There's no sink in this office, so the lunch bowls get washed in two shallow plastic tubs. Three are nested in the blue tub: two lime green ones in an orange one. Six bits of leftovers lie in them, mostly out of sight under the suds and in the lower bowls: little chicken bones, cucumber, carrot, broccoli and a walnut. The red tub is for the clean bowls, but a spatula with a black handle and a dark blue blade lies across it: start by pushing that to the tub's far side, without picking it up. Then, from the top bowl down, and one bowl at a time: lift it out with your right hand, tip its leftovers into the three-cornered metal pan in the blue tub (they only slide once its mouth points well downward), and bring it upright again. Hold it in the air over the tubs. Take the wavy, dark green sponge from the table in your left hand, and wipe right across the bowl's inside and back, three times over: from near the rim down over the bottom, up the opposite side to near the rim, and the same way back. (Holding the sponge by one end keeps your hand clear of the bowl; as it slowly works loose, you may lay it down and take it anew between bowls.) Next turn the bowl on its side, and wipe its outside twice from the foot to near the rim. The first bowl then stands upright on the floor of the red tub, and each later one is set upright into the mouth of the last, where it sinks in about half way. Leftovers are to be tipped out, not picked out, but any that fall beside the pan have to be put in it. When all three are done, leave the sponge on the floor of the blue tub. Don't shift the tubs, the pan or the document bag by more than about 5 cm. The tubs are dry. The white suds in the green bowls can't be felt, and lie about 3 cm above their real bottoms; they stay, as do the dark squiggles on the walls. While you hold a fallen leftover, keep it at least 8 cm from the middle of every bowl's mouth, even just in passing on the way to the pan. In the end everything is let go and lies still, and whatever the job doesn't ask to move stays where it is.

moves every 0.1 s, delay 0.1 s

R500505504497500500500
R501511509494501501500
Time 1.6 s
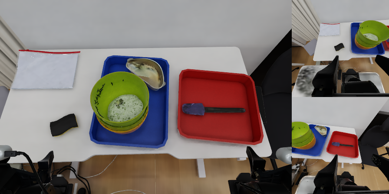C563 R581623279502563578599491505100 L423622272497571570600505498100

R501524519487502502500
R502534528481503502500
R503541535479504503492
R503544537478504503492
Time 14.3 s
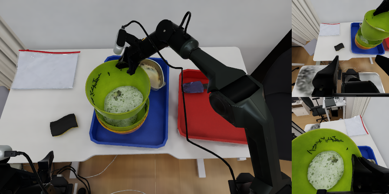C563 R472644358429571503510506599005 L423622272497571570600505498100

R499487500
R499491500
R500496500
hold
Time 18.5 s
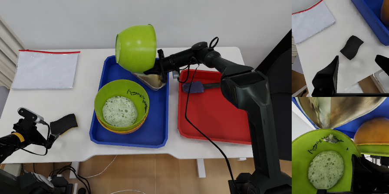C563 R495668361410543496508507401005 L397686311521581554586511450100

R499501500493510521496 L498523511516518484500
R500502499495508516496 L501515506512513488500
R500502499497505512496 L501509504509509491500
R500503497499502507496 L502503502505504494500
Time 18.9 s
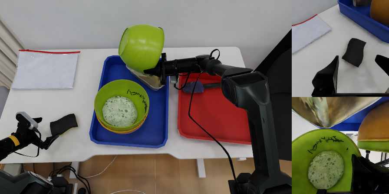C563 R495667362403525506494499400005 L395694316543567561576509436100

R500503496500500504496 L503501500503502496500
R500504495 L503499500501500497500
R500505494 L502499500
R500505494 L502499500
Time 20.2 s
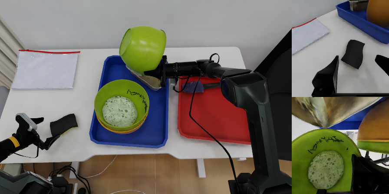C563 R495668361402521506493498400005 L396695316547563562575507435100

R524498493516494481496 L504508507500502498500
R533500492521493474496 L506512509499503497500
R540504491524492470496 L508514511499504497500
R544507491525491467496 L508517510499504497500
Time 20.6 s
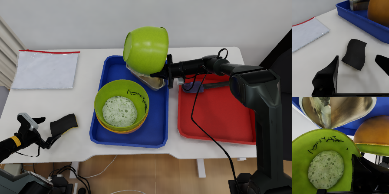C563 R503668358407537504501514401005 L396698317549562561575505434100

R546508491525491466496 L508517509499504498500
R548507492525491466496 L507517506
R549507493525491466496 L506516505
R550505495525490466496 L505513503
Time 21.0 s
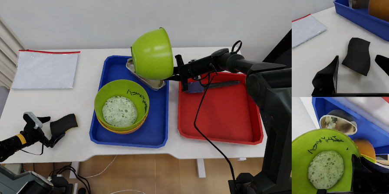C563 R519672354424565508522536409005 L398704320553561558572503431100

R550504496525489466496 L504511501
R550502497525488466496 L505508498501500501493
R549500498525487467496 L505506496501500501493
R546497498526486467496 L504503495501500501492
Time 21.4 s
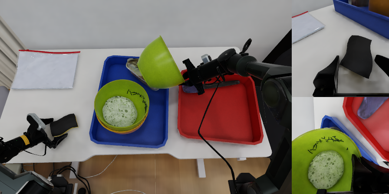C563 R536674351449584517548545425005 L399708319554561558572502431096

R543495498526484468496 L505501493500501501495
R539492498526482469496 L505501490499500500493
R535489498526481470496 L505501488499500500494
R529487497526479471496 L505501488499500500493
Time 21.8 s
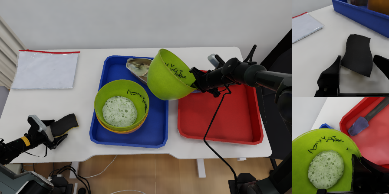C563 R551674347472591530575540448005 L400708318553561559572504431088

R524485497526477472496 L505501488499500500495
R519483496526475473496 L506501487499500500493
R515481496526474475496 L506502487499501500495
R510480496526473477496 L506502488
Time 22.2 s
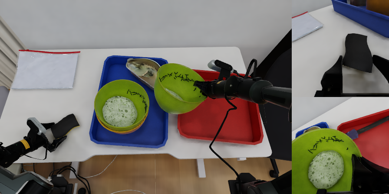C563 R562671342489588547596521483005 L400708315553561559573504432079

R506479496526472479496 L506502490
R502479498524474483496 L505501492
R499479500522477486496 L505501494
R497480503518483492496 L505502495
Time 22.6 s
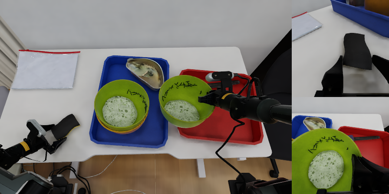C563 R565668339491581559599503511005 L401708314553560560573504431079

R496482506515488495496 L505502495
R495484509511493499496 L505502495
R495486510509496500496 L503502496
R495487510508498501496 L502502497
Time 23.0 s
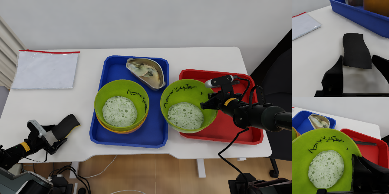C563 R565666338489576564597494524005 L402708313554561559572503431079

R495487510508499502496
R495487510508499502496
R495487510507499503496
R496489509506500502496
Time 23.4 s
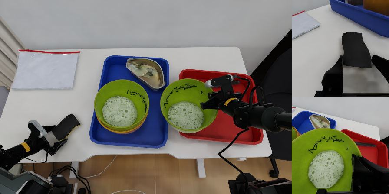C563 R564665339488574566597494525005 L402708313554561558572503430079

R497493505504500502496
R498496503
R499498502
hold
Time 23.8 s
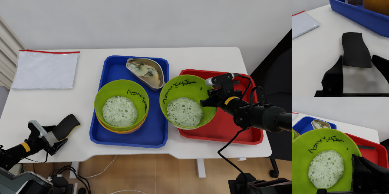C563 R564663341487572569597494524005 L402708313554561558572503430079

hold
hold
L500500504
L501499507
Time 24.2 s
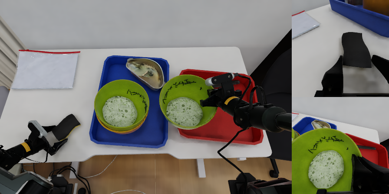C563 R564663341487571569597495524005 L402708313554561558572503430079

L501499507500499500460
L499500506500499500460
L498499504500499500460
L498499504500499500460
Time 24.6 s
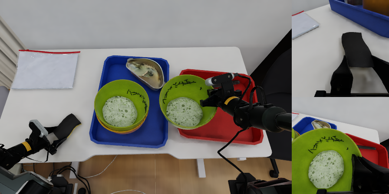C563 R564663341487571569597495525005 L402709313554561558571503430059

L498499504500499500460
L498499504500499500460
L498494503
L498489503
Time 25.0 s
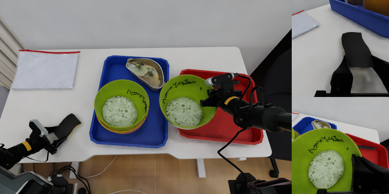C563 R564663341487571569597495524005 L403708314554561558572502431059

L498476502
L499466501
L500461500501499501490
L502461499502499502490
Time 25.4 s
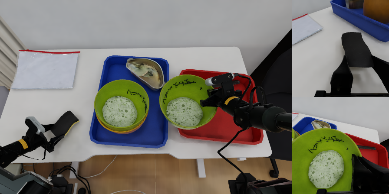C563 R564663341487571569597495524005 L402701314553562558573503431059

L502469499
L500477499501498501490
L499486499
L499492499
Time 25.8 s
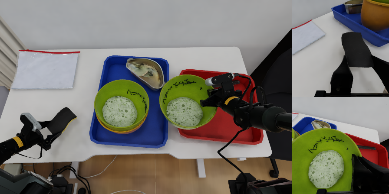C563 R564663341487571569597495524005 L402692314551563559573505432059

L499496500
L499496500
L499496500
L499496500
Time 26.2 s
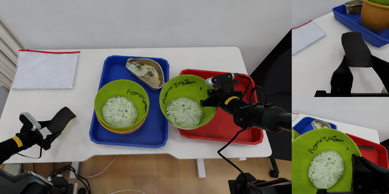C563 R564663341487571569597495524005 L402692314550563560574505433059

L500497499
L500498499
hold
hold
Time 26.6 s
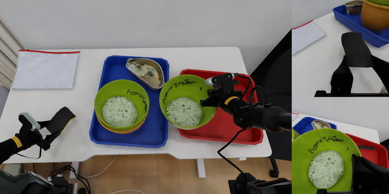C563 R564663341487571569597495524005 L402691314550563560574505433059

hold
hold
hold
hold
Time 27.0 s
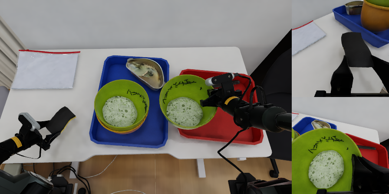C563 R564663341487571569597495524005 L402691314550562560574505433059

hold
L504496504499498500490
L508491508497496499490
L519480517492489498490
L528472525487483496490
L538464531485476495490
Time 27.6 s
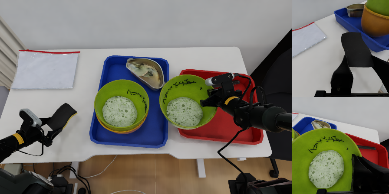C563 R564663341487571569597495524005 L406686317548564561578501437059

L542459534484472495490
L544457532487470494490
L543458530489469492490
L544460525490470490490
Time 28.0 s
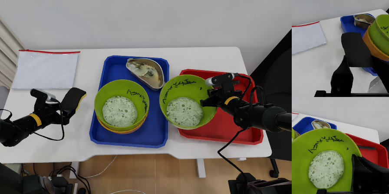C563 R564663341487571569597495524005 L421671328535570562591489460059

L546461523490470488490
L551463518489472486490
L555463517488473485490
L560464511484475484490
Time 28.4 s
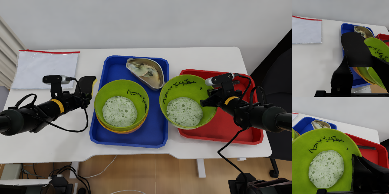C563 R564663341487571569597495524005 L439659334526573563596475489059

L564466506481476483490
L569469499477476482490
L574470494474477482490
L577474489471478482490
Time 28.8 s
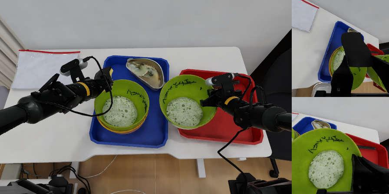C563 R564663341487571569597495524005 L461647336525579556589458520058

L577478485469479483490
L578479481468481484490
L578479478467482484490
L578478476467483484490
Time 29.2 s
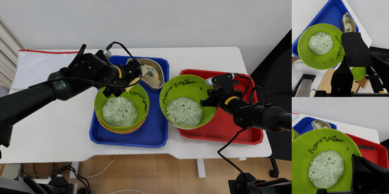C563 R564663341487571569597495524005 L491637333533588534568453556058

L579477475466484484490
L577476474467485485490
L575475473467486485490
L563478475472489487490
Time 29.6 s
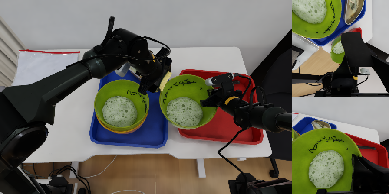C563 R564663341487571569597495524005 L514630328544588515549462579058

L552481477476492489490
L536487481482496493490
L525492484487498496490
L514496487492500498490
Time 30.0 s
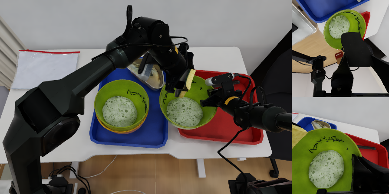C563 R564663341487571569597495524005 L530624324555584501535476590058

L508498489495501500490
L505499490496502500490
L504499491497502500490
L504499491497502500490
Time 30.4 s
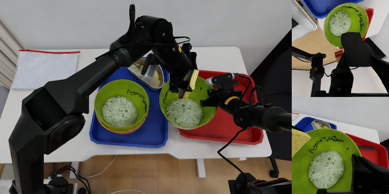C563 R564663341487571569597495524005 L532623324556583499534479592058

L504499492498502500490
L503499493
L502499495
L501500497
